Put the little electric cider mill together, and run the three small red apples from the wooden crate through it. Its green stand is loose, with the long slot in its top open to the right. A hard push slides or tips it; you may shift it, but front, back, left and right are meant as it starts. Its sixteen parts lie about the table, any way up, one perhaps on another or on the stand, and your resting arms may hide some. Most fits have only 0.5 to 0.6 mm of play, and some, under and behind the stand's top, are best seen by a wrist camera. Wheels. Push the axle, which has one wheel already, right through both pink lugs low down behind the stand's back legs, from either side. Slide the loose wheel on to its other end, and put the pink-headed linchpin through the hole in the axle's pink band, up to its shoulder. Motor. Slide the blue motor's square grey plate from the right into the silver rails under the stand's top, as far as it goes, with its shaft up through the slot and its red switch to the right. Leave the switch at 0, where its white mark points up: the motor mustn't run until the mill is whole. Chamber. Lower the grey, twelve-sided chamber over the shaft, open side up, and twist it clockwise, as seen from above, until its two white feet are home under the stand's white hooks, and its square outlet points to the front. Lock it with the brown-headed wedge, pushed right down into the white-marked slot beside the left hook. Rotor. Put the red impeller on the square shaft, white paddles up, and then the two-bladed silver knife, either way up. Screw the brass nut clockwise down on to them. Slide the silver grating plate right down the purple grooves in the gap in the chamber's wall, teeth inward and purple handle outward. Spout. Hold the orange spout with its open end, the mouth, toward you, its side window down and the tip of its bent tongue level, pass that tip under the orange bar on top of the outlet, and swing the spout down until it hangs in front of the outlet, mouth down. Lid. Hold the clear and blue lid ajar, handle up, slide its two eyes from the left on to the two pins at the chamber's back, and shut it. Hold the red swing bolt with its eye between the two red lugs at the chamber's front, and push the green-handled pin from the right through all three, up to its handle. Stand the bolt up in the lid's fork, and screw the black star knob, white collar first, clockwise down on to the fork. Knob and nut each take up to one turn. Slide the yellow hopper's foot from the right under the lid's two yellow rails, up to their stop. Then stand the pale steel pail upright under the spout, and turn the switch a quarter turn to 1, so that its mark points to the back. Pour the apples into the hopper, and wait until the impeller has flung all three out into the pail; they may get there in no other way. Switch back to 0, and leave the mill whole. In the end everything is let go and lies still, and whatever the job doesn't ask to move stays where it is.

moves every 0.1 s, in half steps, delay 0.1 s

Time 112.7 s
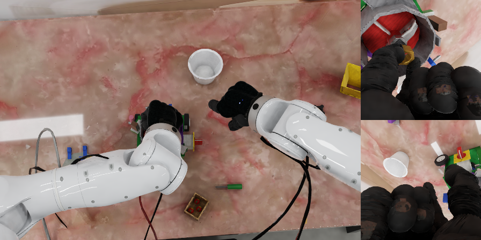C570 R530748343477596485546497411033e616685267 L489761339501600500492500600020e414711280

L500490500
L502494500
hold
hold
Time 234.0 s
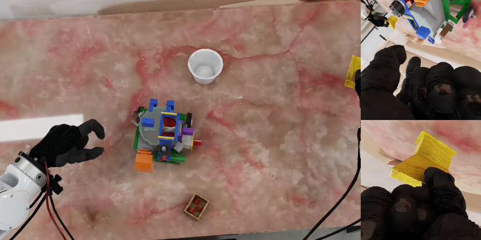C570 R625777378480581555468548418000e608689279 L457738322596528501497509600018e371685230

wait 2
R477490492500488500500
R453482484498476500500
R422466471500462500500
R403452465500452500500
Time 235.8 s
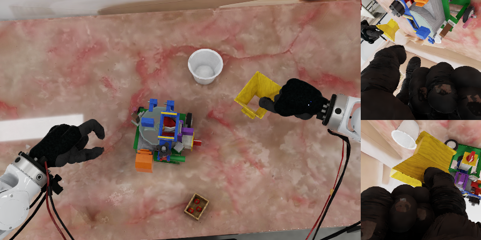C570 R551749349445583494572544447000e612668275 L457738322596528501497509600018e371685230

R381450463500444500500
R385450465500444500500
R402462473500456500500e451494548
R418474478500466498500e460504537
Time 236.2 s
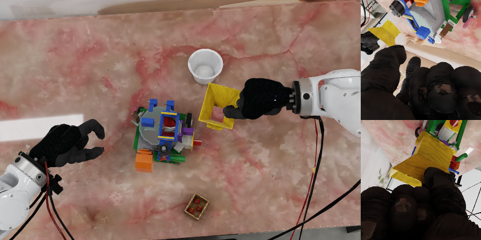C570 R529739341451583473587544477000e602664285 L457738322596528501497509600018e371685230

R433504482498478500500
R437522488500486502500
R451536491
R459536492
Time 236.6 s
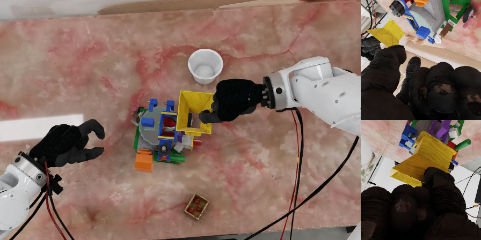C570 R516740338455583467589544489000e596666291 L457738322596528501497509600018e371685230

R478524496
R490510497
hold
hold
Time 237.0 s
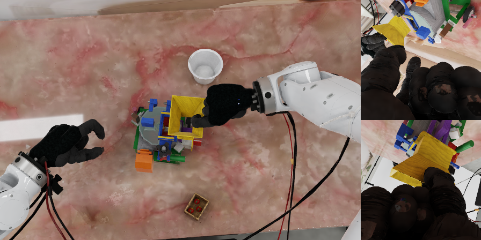C570 R512744337455583466589544490000e593668294 L457738322596528501497509600018e371685230

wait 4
R498506500498502498500
R496510500
R496510498
R494510497
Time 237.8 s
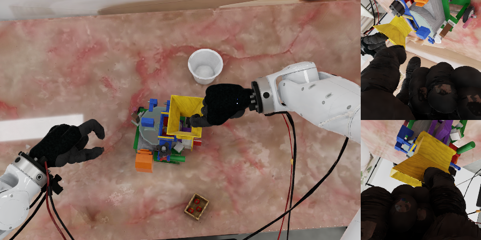C570 R512745338456583466590543489000e593669294 L457738322596528501497509600018e371685230

R494508501
R492504501
R490502501
R490500501
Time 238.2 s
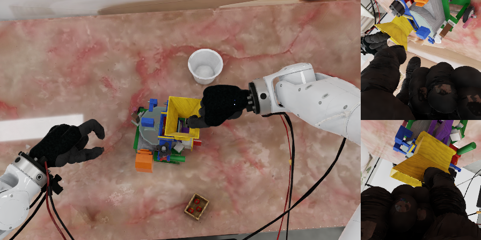C570 R510746338456583466590543488000e592669295 L457738322596528501497509600018e371685230

R490500499
R488500501
R484500501
R486500499
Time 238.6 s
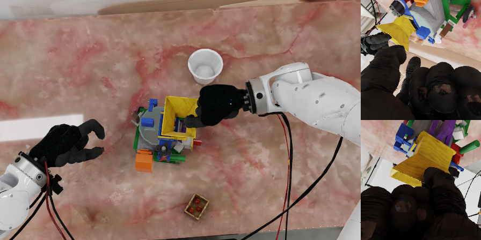C570 R508746338456583466590543488000e591670295 L457738322596528501497509600018e371685230

R488500501
R486500501
R488500501
R488500501
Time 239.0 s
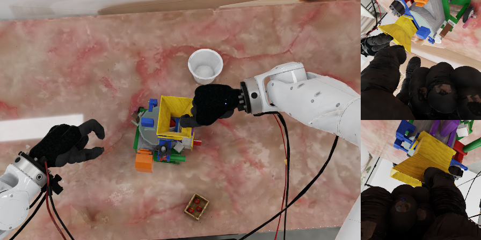C570 R505746338456583466590543488000e589670296 L457738322596528501497509600018e371685230

R486500501
R488500501e502508500
R488500501e502508500
R488500501
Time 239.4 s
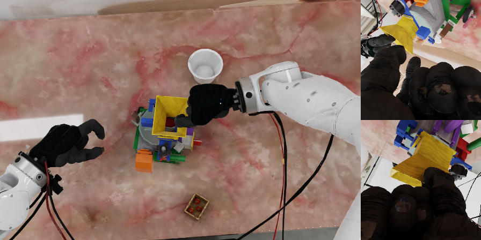C570 R503746338456583466590543489000e589670297 L457738322596528501497509600018e371685230

R490500501
R490500501
R494500499
hold
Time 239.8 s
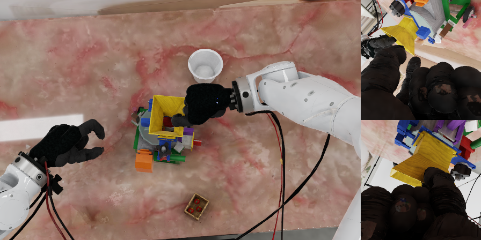C570 R501746339456583466590543489000e588671297 L457738322596528501497509600018e371685230

R500500500
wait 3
R500500500500500500514 L515514491515512507500
R500500500500500500507 L528526482531522517500
R502500504500500500508 L540542476538528522507
R503500508500500500505 L545546474544532524507
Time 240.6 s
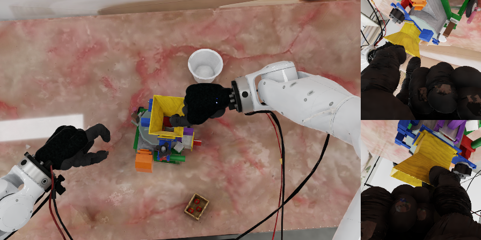C570 R501746339456583466590543489006e588671297 L461741320593537496507493600019e372688232

R508488505500500500505 L547548472546534524507
R512478501 L545546474546534524505
R520460500 L545546474544534524506
R526450500500504500500 L546546476546534524505
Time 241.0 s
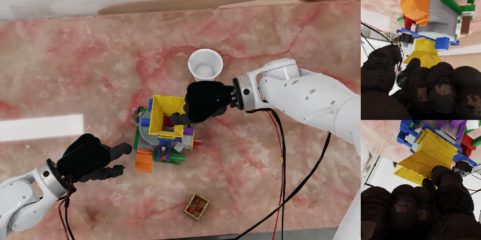C570 R502743339456583466590543489010e589670296 L470750315582556490535464587027e374694239

R527460517496516502500 L546546476546534524507
R525474530492528503500 L546544476546534524505
R528492549486544505500 L546542476548532525506
R528496563482556504500 L546540476548532525505e520530526
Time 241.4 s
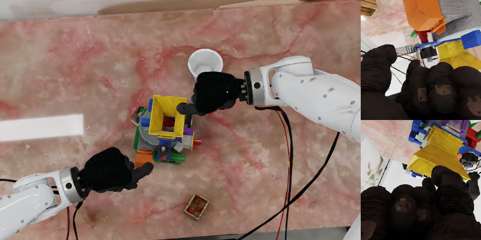C570 R506737344450581469586543473010e595667292 L479759309567574494562448559034e378699245

R532504569480560504505 L549542474546534526507e522528524
R530506567481560506505e537522471 L548540476546534524505
R528526567481560506500e526532480 L548540476548534525506
R526546563479560508500 L548540476548534525505
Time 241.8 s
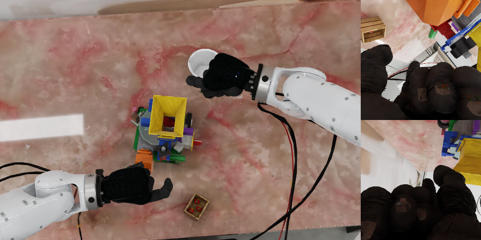C570 R511738359436575483564540434014e600669288 L488768304552585507582448521041e382704251

R525582557479554506500 L549540474546534524507
R521604550482550504500 L549540474546534526505
R519624550480550502500 L549540474548534526506
R517628552480550504500 L551536473548536525500
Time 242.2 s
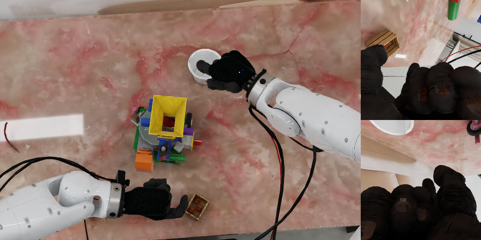C570 R517753372429571501530531410014e598678290 L497777300539588527592465484049e387707258

R514620547484546505500e456588516 L551538469546536524506
R512610543486542503500e455588510 L551538469546534524505
R509582531488532503500 L543530474536528519505
R506558521492522503500 L532520479525522514500
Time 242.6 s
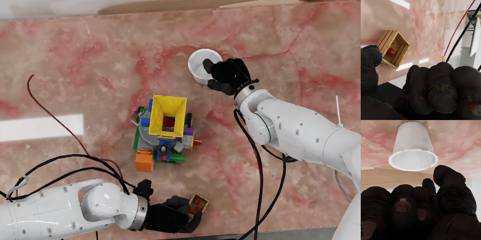C570 R520775382430570516499521402014e590692293 L506785295532582547589491455055e394709265

R503528510496510502500 L517510490513510507500
R502510502 L507502495e504508498
hold
hold
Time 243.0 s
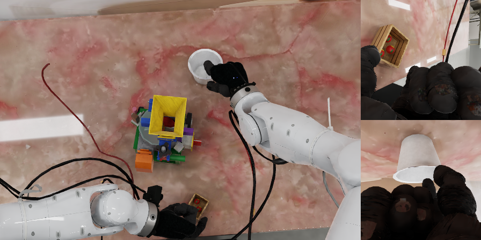C570 R521780384431570518492518402014e586697294 L509787293532579552586500449057e397710268

hold
hold
R495524512 L507526507500502500500
R488550521 L515550513500504500500
R485554515 L515550515
